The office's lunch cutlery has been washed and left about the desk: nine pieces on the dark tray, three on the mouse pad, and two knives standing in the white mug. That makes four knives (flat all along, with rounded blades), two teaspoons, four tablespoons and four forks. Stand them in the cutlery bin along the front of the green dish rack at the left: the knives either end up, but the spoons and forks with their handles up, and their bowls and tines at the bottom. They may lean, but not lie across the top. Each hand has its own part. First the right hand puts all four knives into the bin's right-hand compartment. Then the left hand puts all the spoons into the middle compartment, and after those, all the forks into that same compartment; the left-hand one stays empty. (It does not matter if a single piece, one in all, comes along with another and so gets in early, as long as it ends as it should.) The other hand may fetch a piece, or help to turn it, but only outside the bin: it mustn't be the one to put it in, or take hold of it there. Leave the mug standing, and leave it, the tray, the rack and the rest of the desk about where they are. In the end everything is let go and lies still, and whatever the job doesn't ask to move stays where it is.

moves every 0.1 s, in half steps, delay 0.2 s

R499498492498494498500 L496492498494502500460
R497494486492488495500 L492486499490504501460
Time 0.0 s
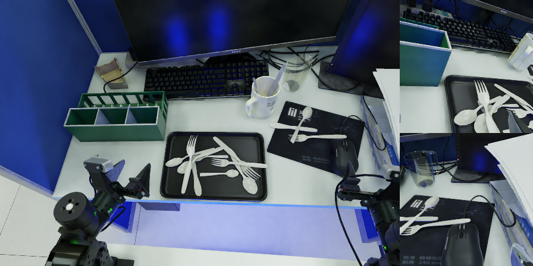C560 R590652307511523597599508487089 L449651313540522589588462471089

R493494488494488496500 L498486498494506500460
R492496495498492498500 L506494496498506500474
R496500498 L506500496498504500486
L504498498
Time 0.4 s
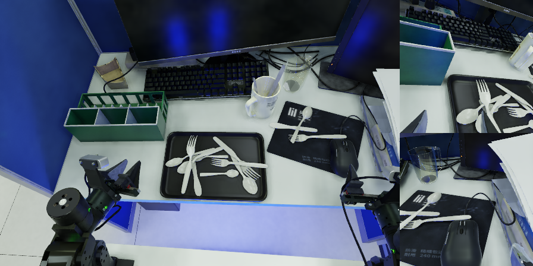C560 R590651305507526596599506491089 L448650314540526588588461472039

L504496500
L504496500
L502496500
L502496500
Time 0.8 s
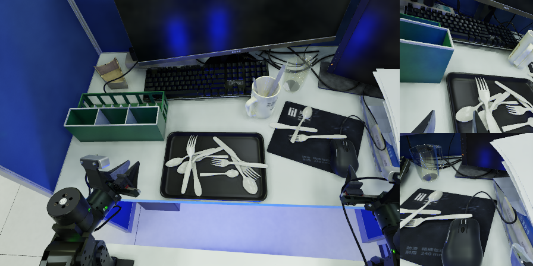C560 R590651305507527596599506492089 L448650313540527587588461472031

hold
hold
hold
R498494498496494496460 L494490498494502500500
R496488496494490494460 L490482497488504503500
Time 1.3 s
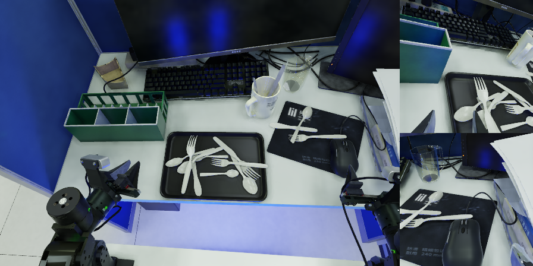C560 R590651305506526596600506492089 L448650313541527587587461471031

R486486505487480489460 L479468491474510504500
R479488515481472483471 L473464488464514502500
R478496530481466481484 L471460482458518503500
R481502539483464479495 L470464476456520503500
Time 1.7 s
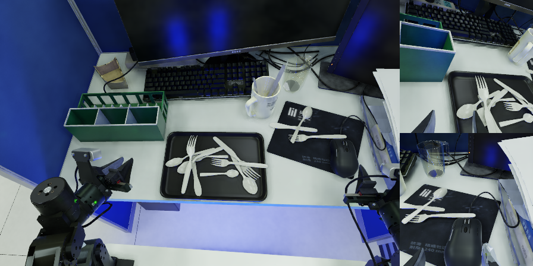C560 R588649305500533595600501500038 L444644313542536583588459474031

R483508545483464479500 L466468472456520503500
R485508547484464477500 L466470468456520501500
R485512545485466479500 L486486473472516498500
R485514543485466479500 L505500478488510497500
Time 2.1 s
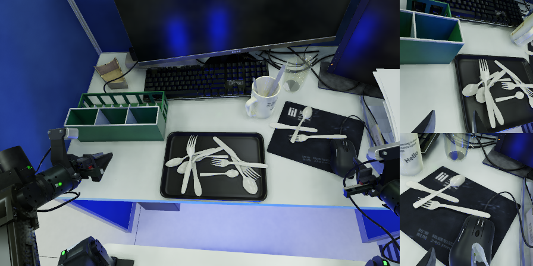C560 R585650312484547587597492522028 L436634312547558567587456478031

R485518543483464479500 L511504485496504496500
R485520541481464481500 L510500493
R484524537479464481500 L508500493498502494500
R484526535479464481500 L508500493498500494500
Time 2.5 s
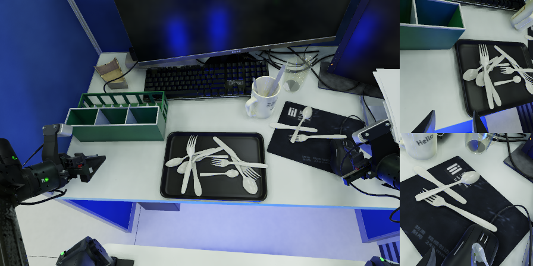C560 R583653321474559576589484543028 L434634310549563560586455477031

R486528533479464481500 L508500495
R488528533477466481500 L504500498
R490530531477466480500
R490530531477466480500
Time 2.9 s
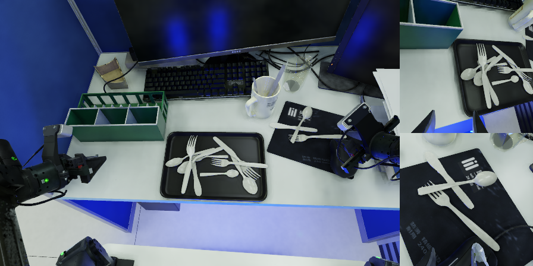C560 R581656329465572560575482564028 L435633309550563560586454477031

R490532529477466481500
R490530527475468482500
R492532525475468480500
R492532525475466480500
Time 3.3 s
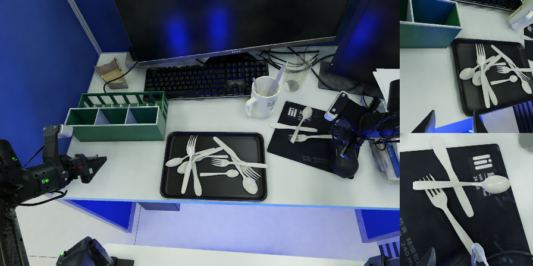C560 R580661338464583543557483581028 L435633309551563559585453477031

R495522508481478487500
R494520504483480489500
R495518508483480489500
R495520510483480489500
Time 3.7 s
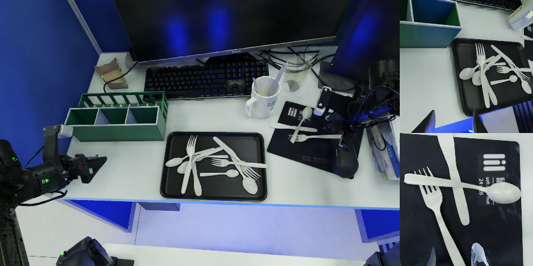C560 R579665344467591526540488591028 L435634309551563559585453477031

R496514498486488493500
R498510496488490495500
R498512498490490495500
R496514500487488493500
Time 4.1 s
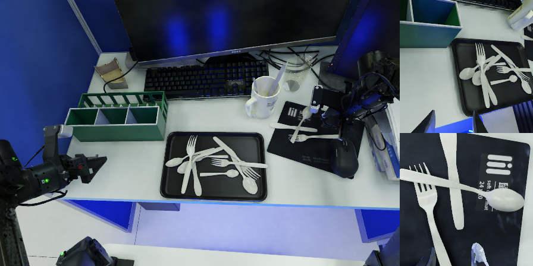C560 R578667347470594517530492595028 L435634309551563559585453477031

R496512500487488493500
R496512498487488493500
R498512496488490495500
R497508492490494497500
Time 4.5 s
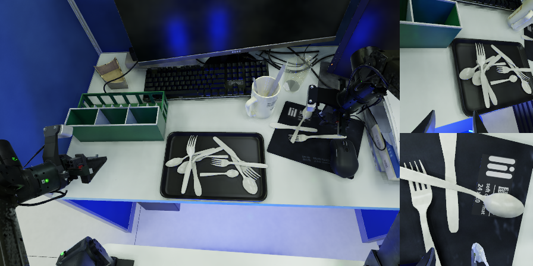C560 R578669350473596511523495597028 L435634309551563559585453477031

R497504488494496498500
R499502488
R499502490
R499502490
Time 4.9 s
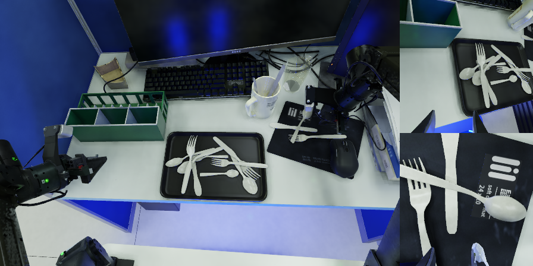C560 R578670350474596507520498598028 L435634309551563559585453477031

R499502490
R499502490
R500502494
hold
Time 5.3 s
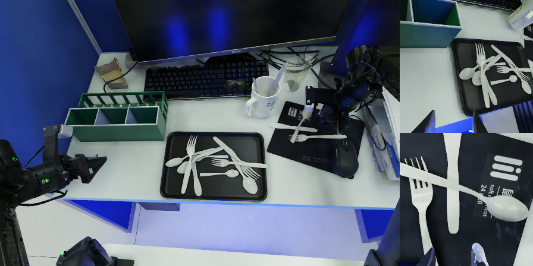C560 R578670350474596506519499598028 L435634309551563559585453477031

hold
hold
R494510500
R490522503
R486538505500502500500
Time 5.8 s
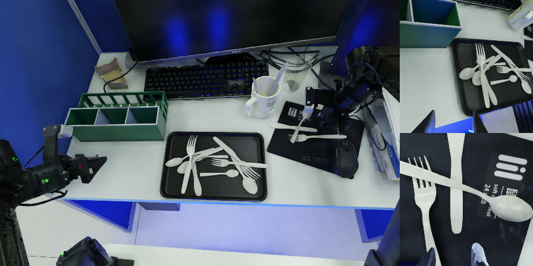C560 R578670349474596505519500598028 L435634309551563559585453477031

R487550509
R490550507
R492544507
R496536506
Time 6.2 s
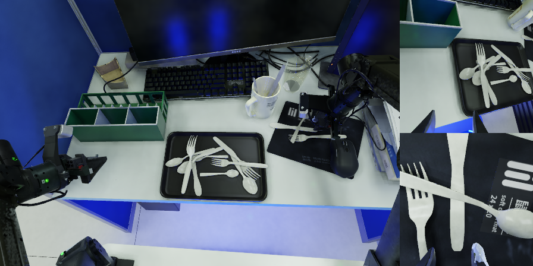C560 R575677349474596505518500598028 L435634309551563559585453477031

R498532506
R500520504
R500510502
R500508502500502500473
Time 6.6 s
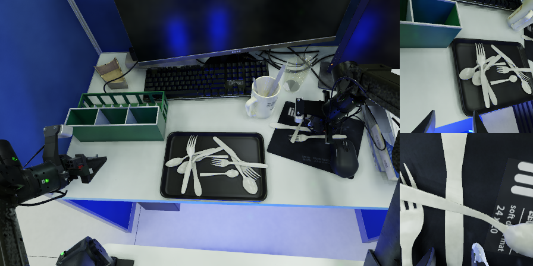C560 R575683350474596505519499598028 L435634309551563559585453477031

R500508504500502500473
R502510504500502498487
R502510504500502498492
R502508504500502498492
